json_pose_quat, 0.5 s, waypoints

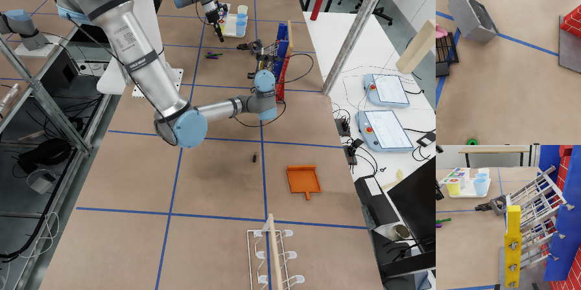R 575 -147 206, 9 83 -55, 99 -10 1, 36. L 358 283 130, 41 -28 -87, 11 -93 35, 28. Camera 403 -1124 972, -2 58 -82, 100 6 1
{"right": {"position": [0.575, -0.147, 0.206], "rotation": [0.313, -0.653, -0.591, -0.355], "gripper": 0.036}, "left": {"position": [0.358, 0.283, 0.130], "rotation": [0.165, 0.962, 0.093, 0.198], "gripper": 0.028}}

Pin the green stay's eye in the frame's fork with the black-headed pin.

{"right": {"position": [0.564, -0.324, 0.141], "rotation": [0.161, -0.724, -0.618, -0.262]}, "left": {"position": [0.285, 0.286, 0.065], "rotation": [0.070, 0.933, 0.289, 0.200]}}
